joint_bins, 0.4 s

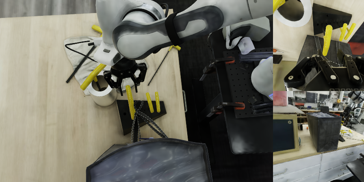R joints 10 18 -18 -106 37 109 -122, 598 52 233, -5 50 -86, -99 -10 0, 46. Camera 600 324 1131, -3 -28 -96, -99 11 0

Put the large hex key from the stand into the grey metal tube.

131 137 132 122 135 143 126 135
